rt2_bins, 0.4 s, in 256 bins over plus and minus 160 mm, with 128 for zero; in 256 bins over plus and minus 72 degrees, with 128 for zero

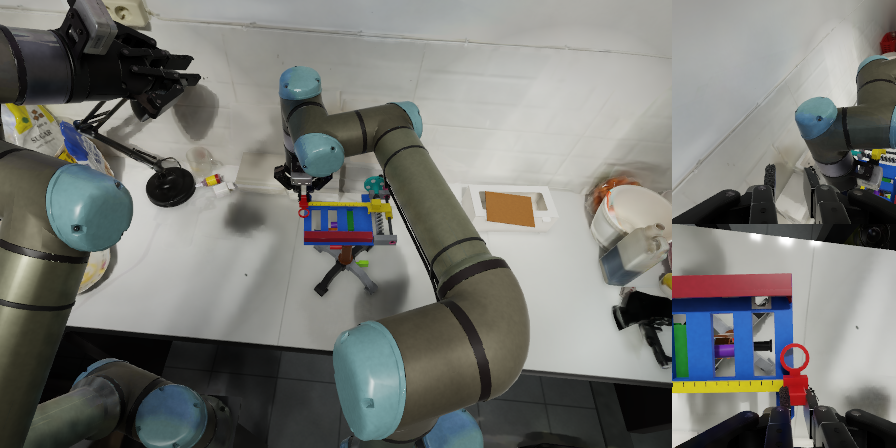R 484 60 308, -1 4 -100, -8 100 4, 14. L 395 204 695, 70 -52 -49, -72 -56 -42, 25. Camera -96 -38 1053, 56 2 -83, 6 -100 2

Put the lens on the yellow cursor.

0 128 125 128 128 128 128 255 128 128 128 128 128 128 180
